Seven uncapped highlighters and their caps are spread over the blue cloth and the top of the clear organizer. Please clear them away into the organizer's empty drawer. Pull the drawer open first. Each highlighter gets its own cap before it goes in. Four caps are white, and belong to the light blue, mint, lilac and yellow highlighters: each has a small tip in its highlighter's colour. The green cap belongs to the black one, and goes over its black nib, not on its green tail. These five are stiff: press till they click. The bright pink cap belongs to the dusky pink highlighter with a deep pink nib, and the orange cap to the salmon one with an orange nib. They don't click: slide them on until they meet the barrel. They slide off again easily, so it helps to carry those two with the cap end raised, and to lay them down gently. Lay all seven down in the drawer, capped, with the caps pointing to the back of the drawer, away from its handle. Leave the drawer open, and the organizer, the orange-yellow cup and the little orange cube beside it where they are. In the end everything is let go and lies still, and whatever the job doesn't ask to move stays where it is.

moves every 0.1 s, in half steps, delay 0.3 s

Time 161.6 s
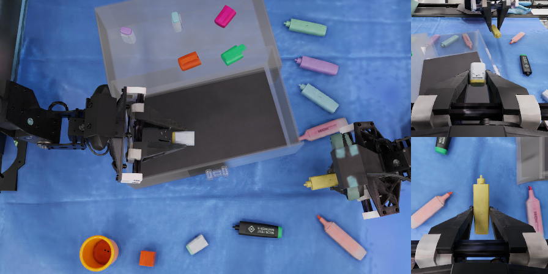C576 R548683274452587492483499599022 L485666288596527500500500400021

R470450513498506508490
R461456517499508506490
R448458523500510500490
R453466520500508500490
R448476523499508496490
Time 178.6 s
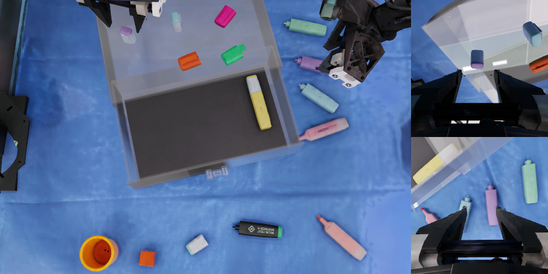C576 R548680330455589508532508594043 L458662338494598482597501475047

R512540504503496493500
R511536502501496494500
R509534503501496494500
R509534503501498494500
R511534502501498494500
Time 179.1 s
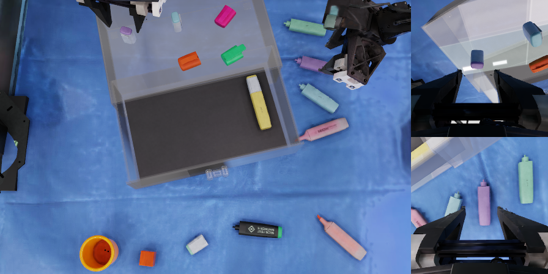C576 R550685332455589511528503596047 L458662338494598482597501475047

R510530500
R507526500
R505522497
R505520497
R504520495
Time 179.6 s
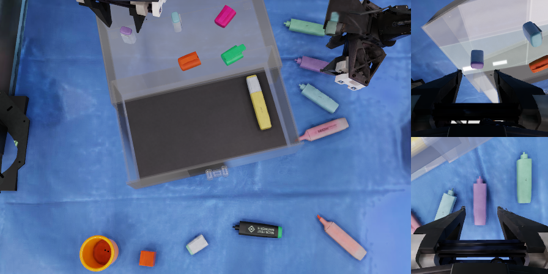C576 R551688333456589512526499597047 L458662338494598482597501475047

R504520495
R502514496
R502508499
hold
hold
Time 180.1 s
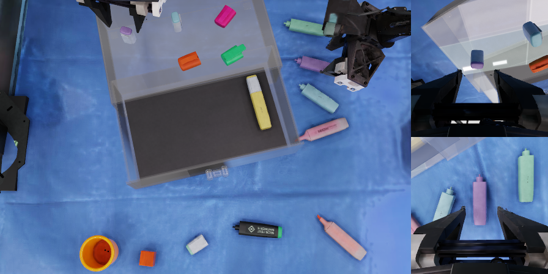C576 R552690333457590511526500596047 L458662338494598482597501475047

hold
hold
R494518499503500501500 L498526501500504500500
R489536498 L496554501500506500500
R490534500 L494558499
R489526495 L494548499
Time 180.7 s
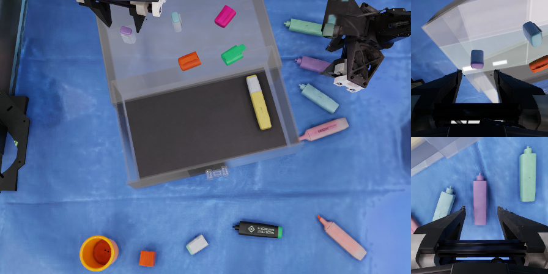C576 R552691333457590511526500597047 L458662338494598482597501475047

R492512496500502500495 L496528498498502501495
R495506493499500498495 L493516497498502501495
R495502493 L495510496
R497500495 L495508496
R497500495 L495506496
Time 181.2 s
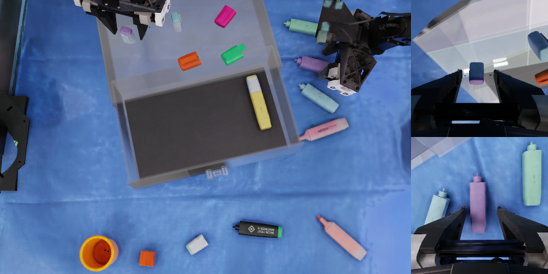C576 R551696334458590513528499596043 L458670338494598483596501473043

R497500495 L495506496
R495500496498498501460 L496506498499500503460
R497500495498498501460 L497504499498500501460
R500500500500500500471 L500500500500500500471
R500500500500500500478 L500500500500500500479
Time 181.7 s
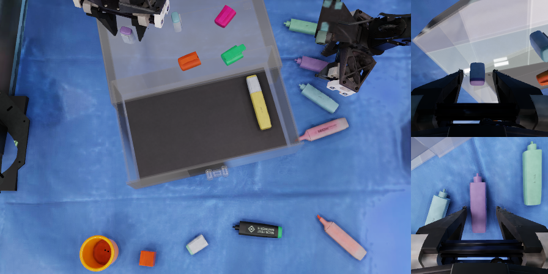C576 R551696333458590512528500596029 L458670338494598482596501472029

R500500500500500500478 L500500500500500500479
R500500500500500500478 L500500500500500500479
R497472502505502507490 L504482502508502490490
R493446507506504513490 L508462504517504479490
R491418508508508519490 L513458498524508471490
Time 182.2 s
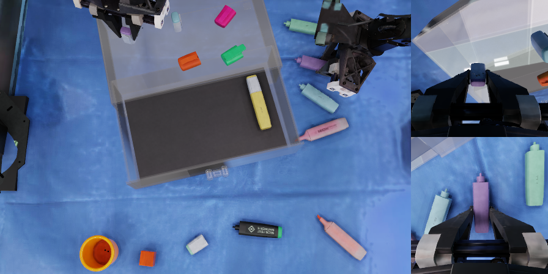C576 R551696333458590512527500596022 L458671338494598482596501472022

R493408505509508520490 L516462492525512469490
R498424504507506517490 L514474485520512476490
R497426499506504515490 L517484476520516476490
R495422496506506515490 L519490470522520475490
R495428496506504515490 L518492473519518478490
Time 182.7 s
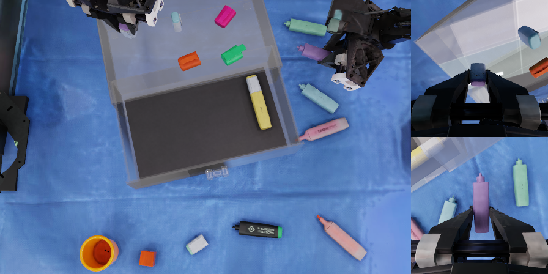C576 R549682334449584518531499595022 L459666338509599495594490468022

R480434482503496512490 L520492469522520475490
R466438468501492509490 L522494465524524471490
R453448457499486506490 L525494459527528469490
R447460454499482503490 L526494456526528468490
R447474454499482498490 L526494456526528468490
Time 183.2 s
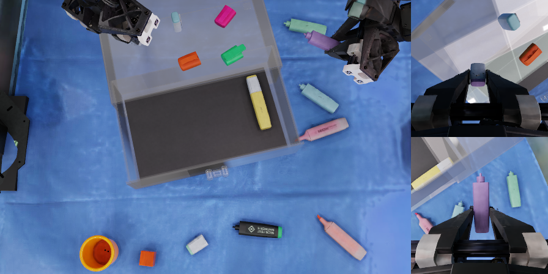C576 R548670331444580519534501594022 L462665332526596507586480453022

R447480454498482497490 L526494456526528468490
R447484454498482497490 L527494455526528468490
R447484454498484497490 L527494455526530468490
R447484454498484497490 L526496453526530468490
R447486454499484496490 L527494450526528468490
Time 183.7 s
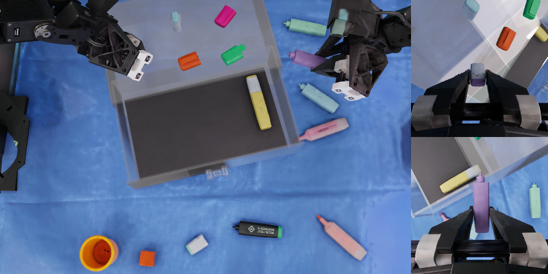C576 R539667320444583510522503597022 L466666323549585517569473433022

R446486452499486496490 L527494448525528469490
R446486452501486494490 L529494446525530469490
R446484452502486496490 L528496445525530469490
R447486451502488496490 L528496445525532469490
R445484451503488498490 L527502443523530470490
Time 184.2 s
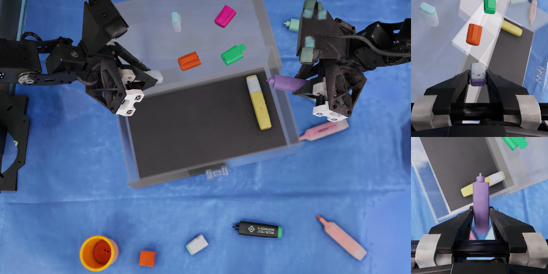C576 R530668310449586502512505599022 L471666314570568519547475416022

R446484450503488498490 L527502440523530470490
R445482451503490498490 L528502438525530469490
R447482451503492498490 L526502436525528469490
R460482467503494501490 L517502454515520480490
R463482470504494502490 L513502459512516482490
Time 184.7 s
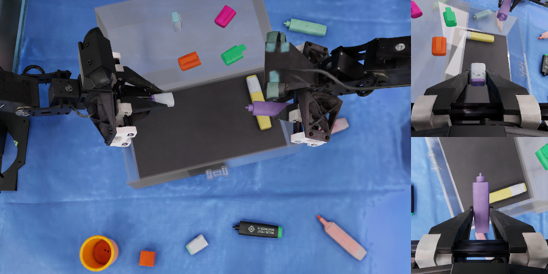C576 R522668299455589500505503600022 L477665302588547512522484404022

R462482473502496503490 L513504462512516482490
R463482470502496503490 L515504458514518481490
R470482477502496503490 L511502466510514486490
R470482484 L512502475507510488490
R472482490 L513502479505508489490
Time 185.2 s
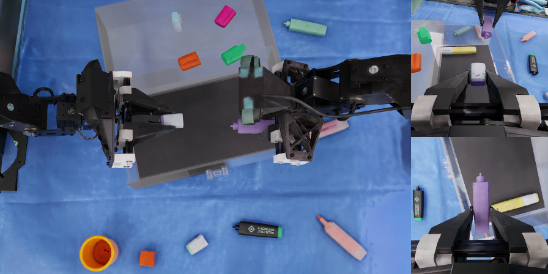C576 R516668293458591500502501600022 L481665294595531505507493401021

R470480491502500506490 L516500482505506489490
R472480490502502506490 L519498482507506488490
R470480491502502506490 L522496483507506488490
R470480491502500506490 L522494483505506489490
R474478491502498506490 L517494486503504491490
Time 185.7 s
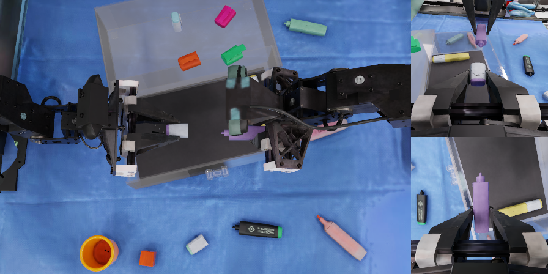C576 R513668291459591501502500600022 L483666291597525501502497400021

R480478492500498507490 L514494488503504493490
R484480494500500507490 L509494489
R485480496499500506490 L506494491
R484480494500500507490 L506494491
R484478494500500507490 L506496491
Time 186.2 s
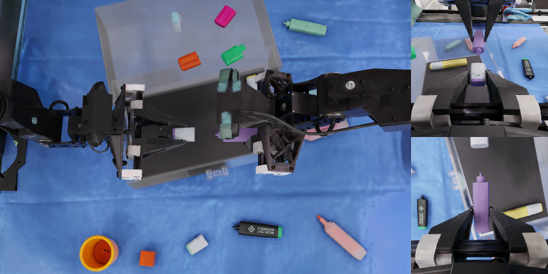C576 R511668291459591502502499600022 L485666290598521501501500400021

R488482493 L504496492
R492486498 L502498496
R496490501
R500494500
R500496500
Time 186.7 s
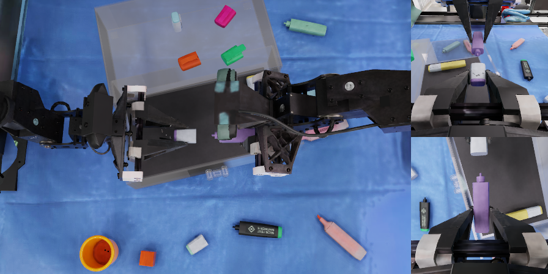C576 R509667290457590502502499600022 L486666289598520500500500400021

R500496500
R500496500
hold
hold
hold
hold
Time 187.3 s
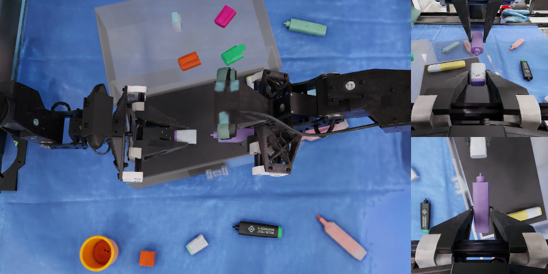C576 R509666290457590502502499600022 L486666289598520500500500400021

R499502498 L503496501
R498506497501498497490 L503494501498500501490
R498506497 L503494501
R498506497 L501492502
R499508498 L501490502
R499508498 L501490502
R500508500 L501492502
R500508500 L501492502
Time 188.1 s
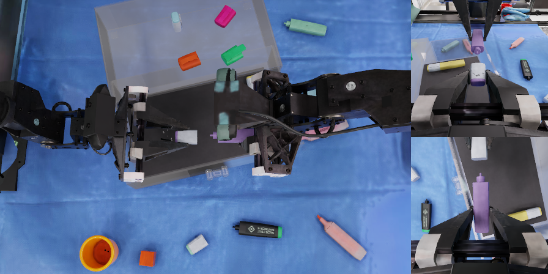C576 R509666289456590502501499600022 L486666289598521499499500400021

R500508500 L501494502
R500504500 L500496500
R500502500
hold
hold
hold
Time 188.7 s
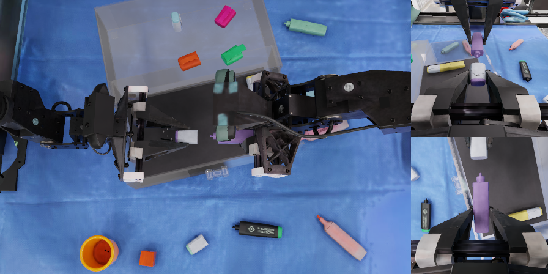C576 R509666289457590502501499600022 L486665289598520499499500400021

R501500497
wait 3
R497500499 L503500501
R496500501 L504500499
R493502500 L507500500
R491500501 L507500500
R488500501 L512500499
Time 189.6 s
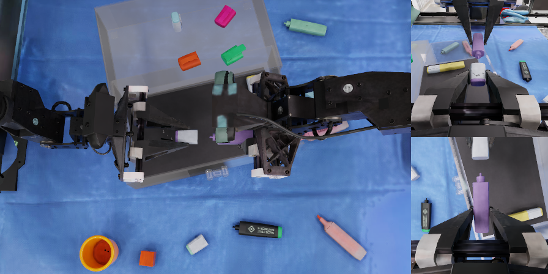C576 R508667289457590502501499600022 L487665289598520499499499400021

R486500500 L514502500
R486502500 L517502500
R487504502 L517506500
R486500500501502502490 L516502501
R484496501501502504490 L516500501
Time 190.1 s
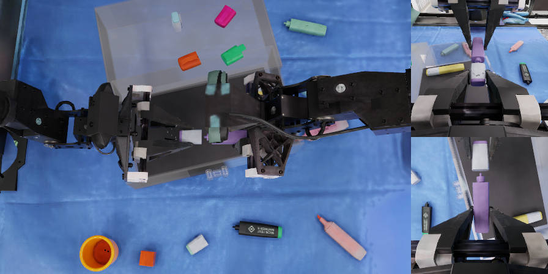C576 R505666289457590502501499600022 L489664289598520499499499400021

R486496500 L513500501
R481492501500500507490 L516498501
R477488501501500512490 L520492501
R471482500500500514490 L521492503
R474482501499500513490 L518490502
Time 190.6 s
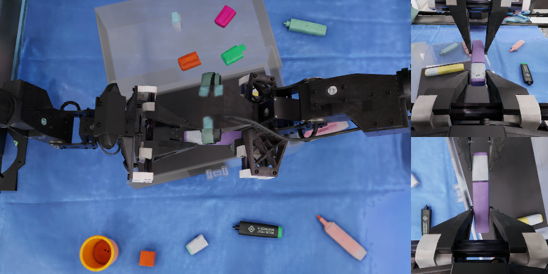C576 R504667289458591502501498600022 L490665289598522499499499400021

R475480502499500513490 L518488502
R475478502500500514490 L518488502
R475480502500500514490 L519486504
R475478502500500514490 L517488503
R475478502500500514490 L517488503
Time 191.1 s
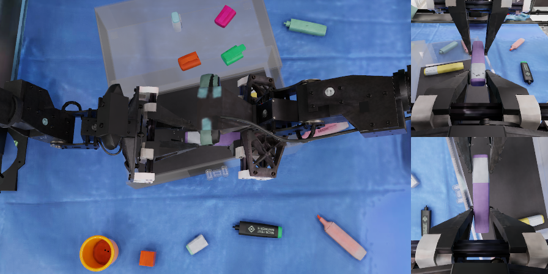C576 R504668289458591502501498600022 L490666288597523499499499400021

R475478502500500514490 L517488503
R475478502500500514490 L519486504
R475478502500500514490 L519486504
R475478502500500514490 L517488503
R475478502500500514490 L517488503
R475478502500500514490 L517488503
R475478502500500514490 L519486504
R487490502500500507490 L509494503499500498490
R497502499500500500490 L501500502
L503498501500500500523
L504498502500500500523
R496498501 L503498501500500500519
R497496502
hold
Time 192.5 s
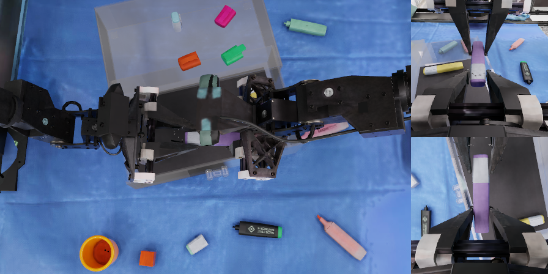C576 R504668289458591502501498600022 L490666288597523498499499400040

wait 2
L479484505501500502500
L456470506503500505500
L456472528508496519500
L469480547509492530500
L481488564510488539500
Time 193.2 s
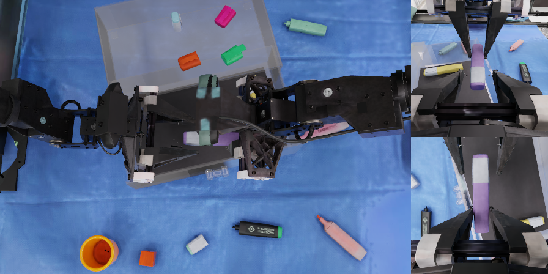C576 R503668289457590502501498600022 L488662288597523498498499400043

L491484564509488542500
L494484562510488544500
L494486562509488545500
L497488563504488545500
L497492563502488545500
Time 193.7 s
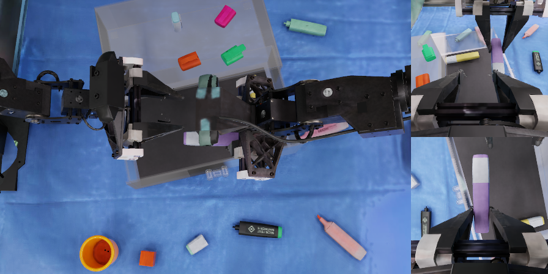C576 R503668289457590502501498600022 L484657300588548507505506400043

L497496563499488544500
L496500561499490544500
R506500498498506497490 L496508561498490547500
R511500498497512495490 L496508558496490547500
R482498498494526492490 L496508558496490547500
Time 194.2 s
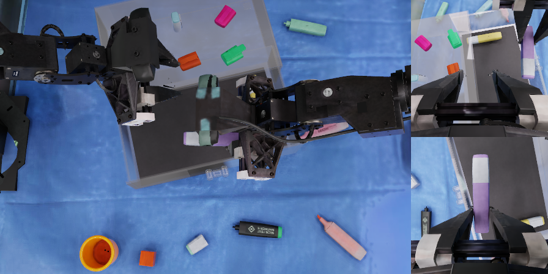C576 R503668289457590502501498600022 L483655313566573515511510401043

R451498495493536490490 L496510558493490546500
R432504493494542492490 L498510557493492546500
R431508491495542493490 L495514557491492547500
R431506491497540495490 L496516554490492546500
R431504491496542498490 L494516552487492545500
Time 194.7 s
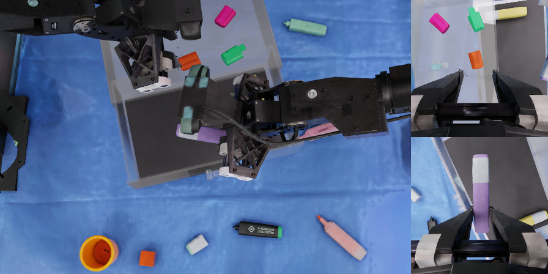C576 R497668289463592506523503597022 L481655325537592515515510402043

R431502494497542499490 L493518551487494545500
R432504493498542501490 L493516551486494543500
R434502492499542503490 L492518549484492545500
R437500492499544506490 L493518551483492543500
R444504492497542507490 L492518549482492541505
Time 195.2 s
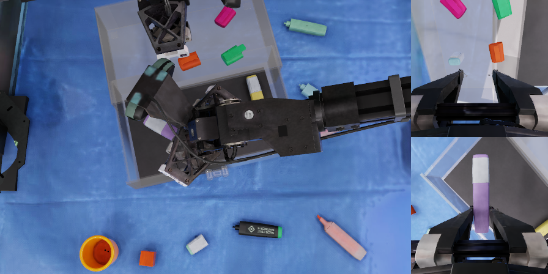C576 R482669288467593515555506583022 L481658335504600508518507402043

R452508494497542507490 L491516547484494540505
R471520496495542506490 L494508531491496526500
R482528495492542506490 L494502516496498512500
R492536496489540505490 L499496506
R498540497486540505490 L498498504
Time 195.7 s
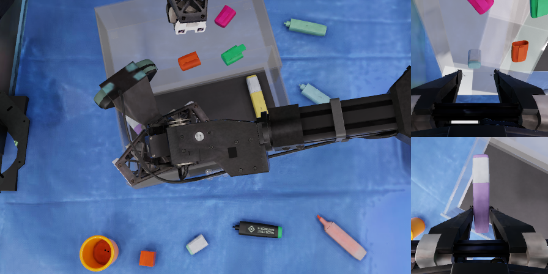C576 R470671288469592523580512559022 L479662344475597495522501402047

R497540502488540508490 L498498504
R496542508490540510490 L498498504
R494540526497528514490
R493536539504518517490
R494530545507510517490
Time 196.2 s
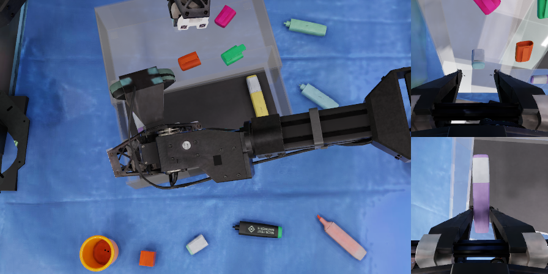C576 R468679287471593522593522529022 L480662344474596495522501402047

R497522541506508513490
R500518532506504508490
R501516523506504505490
R504516517507502503490
R507518517506502501490
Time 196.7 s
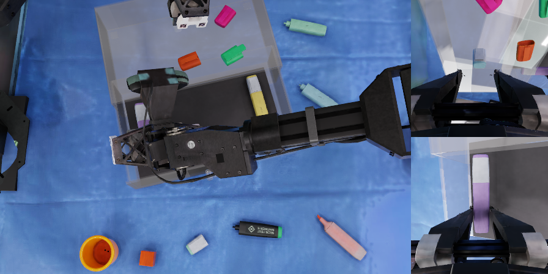C576 R465686293462589527592533521022 L479662345474596495522501402047

R508522516506502501490
R507524517506504501490
R506522515507502500490
R509516513
R511512512
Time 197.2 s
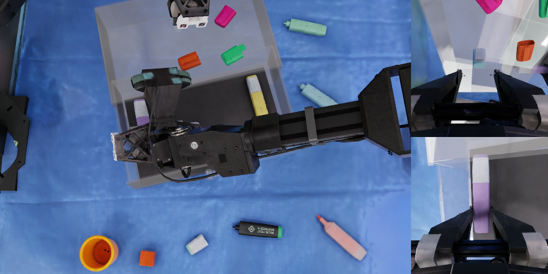C576 R464688295459586529591536521022 L479662345474596495522501402047

R510508508502502496514
R510508508502502496511
R510508508501502497509
R507506507
R509504506
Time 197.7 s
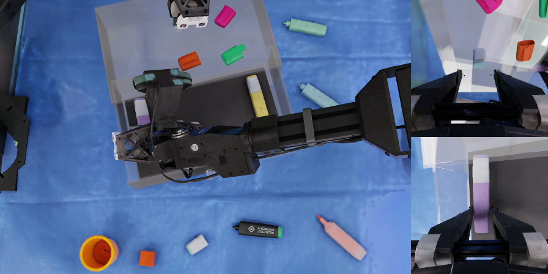C576 R464690295459586531591536521032 L479662345474596495522501402047

R505500507
R503498505
R499496503
R500496500
R500496500
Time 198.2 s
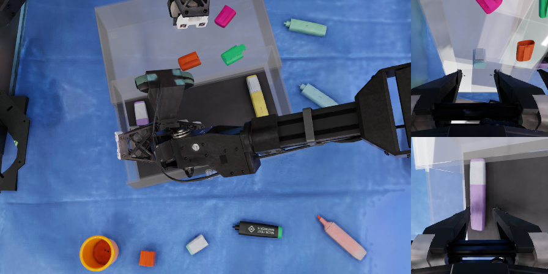C576 R465691296460586531591535521032 L479662345474596495522501402047

hold
R498496501
R500496500
R499496498
R499496498
R497494499
R499494498
R497494499
R497494499
R499496498
R499496498
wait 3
R496488501
R493476500
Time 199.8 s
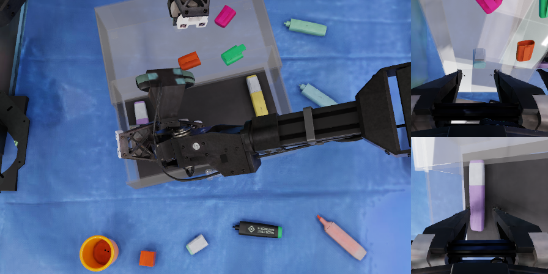C576 R465691296460586531591535521032 L479662345474596495522501402047

R486454497
R483434497
R492404491505488507500
R501380484509478513500
R530398491511476509500
R559440498513476501500
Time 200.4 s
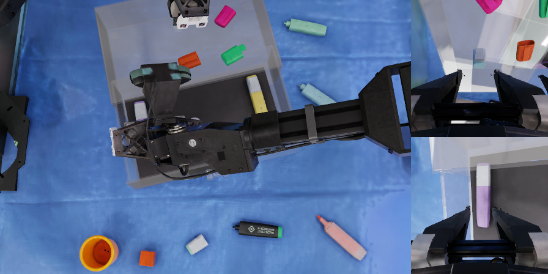C576 R464682296460586531591535523032 L479662345474596495522501402047

R548482499508484497500
R553502503507486493500
R564512512508486490500
R578510515509486489500
R580510521509486489500
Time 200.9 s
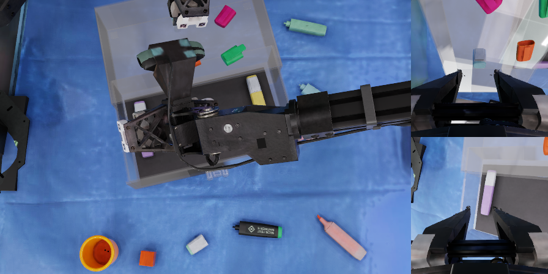C576 R472666296452582530585536537032 L479662345474596495522501402047

R581512522509486489500
R581514522509486489500
R582516521508486490500
R582516521509486492500
R582518521509488492500
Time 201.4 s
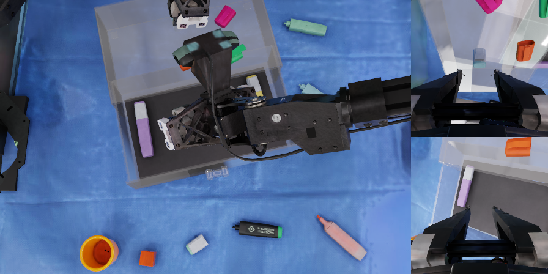C576 R489665300453583531583529549032 L479662345474596495522501402047

R582518521509488492500
R583520519506488491500
R581520520506486491500
R581522520507488493500
R583524519505490494500
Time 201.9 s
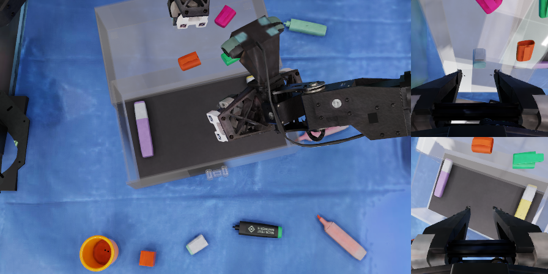C576 R506664304452582531578524558032 L479662345474596495522501402047

R583524519505490494500
R583522519507490495500
R583524519507492495500
R583526519507492495500
R583528519507492495500
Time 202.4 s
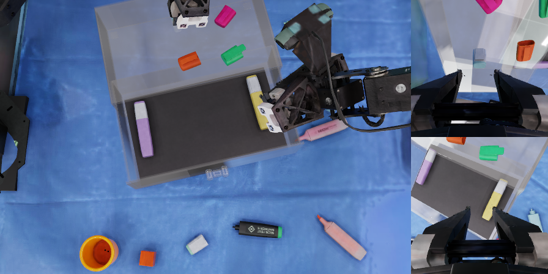C576 R524663309449580531573521565032 L479662345474596495522501402047

R583528519508494497500
R580538518508494494500
R576550516508492490500
R561572512504490481507
R547590509502488472507
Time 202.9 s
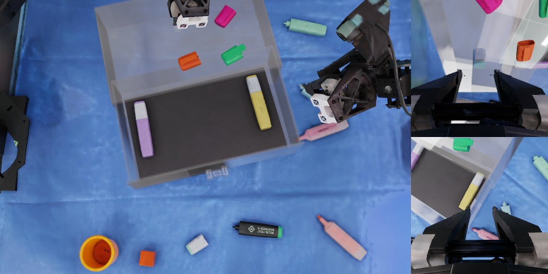C576 R541663313445576534569519570032 L479662345474596495522501402047

R527574501499492477500
R518574498496492473506
R512576497495492472506
R511576498495492472500
R508560497497494478500
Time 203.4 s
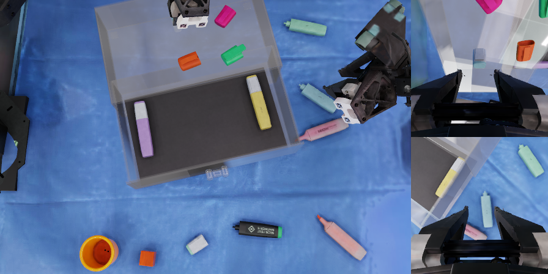C576 R549673315449579533565511575040 L479662345474596495522501402047

R508554497496494481505
R508550497495494482505
R508548497495496482500
R505544497494498485500
R503540498495498486500
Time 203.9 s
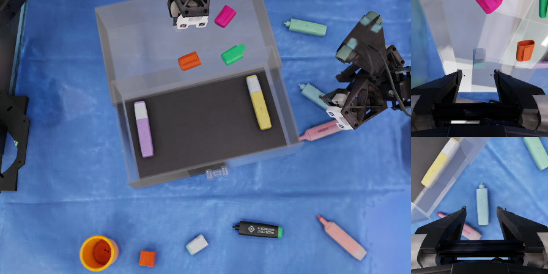C576 R550681315457585530562504579047 L479662345474596495522501402047

R502538499495498486500
R502538499497496485500
R502532499497498488500
R502526499498498489500
R502522499497500492500
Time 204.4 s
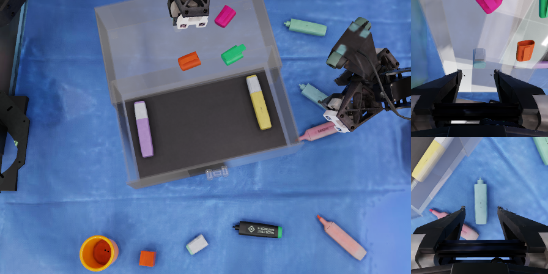C576 R551686315461588528560501580047 L479662345474596495522501402047

R503522498497500492500
R503520498497500492500
R503522498497500492500
R502516499
R500508500
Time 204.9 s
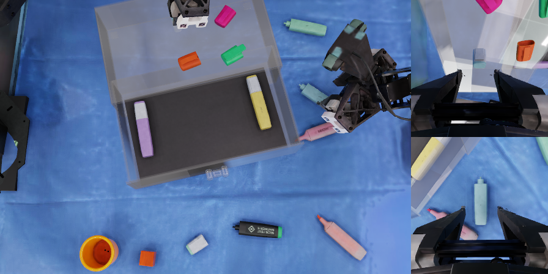C576 R551688315463589527559500580047 L479662345474596495522501402047

hold
hold
hold
hold
R497520502 L501528497
